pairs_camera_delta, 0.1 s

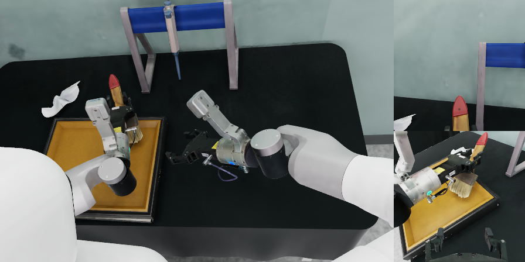R -39 35 849, -73 -4 68, 56 -63 55, 68. L -217 -85 950, -15 -78 61, 98 -22 -3, 36. Camera 875, -14 -51 -85

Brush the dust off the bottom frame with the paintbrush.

R: position x=+0 y=+0 z=+0 rotation rx=+0.1 ry=+0.0 rz=+0.0 grip=+1 | L: position x=-6 y=-30 z=+18 rotation rx=+0.4 ry=-2.7 rz=-3.9 grip=-36
